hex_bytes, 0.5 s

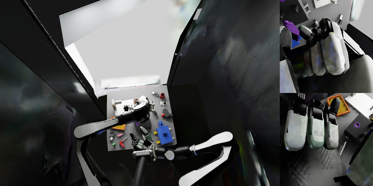R -42 989 208, -22 17 96, 74 -61 28, 68, tips 45 116 73, 50 24 82, 23 78 2, 36 76 -13, 48 75 -28. L -15 967 307, 8 93 -37, 26 34 90, 12, tips 30 -94 63, 34 -60 68, 9 -85 -1, 27 -83 -16, 40 -82 -29. Camera 1189, -2 90 43, 100 2 0

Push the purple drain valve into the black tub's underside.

5787D6692B117666023878008008008008008008008008008008008008008008008B6808A914B078487BFFF800800800800800800800800800800800800800800800
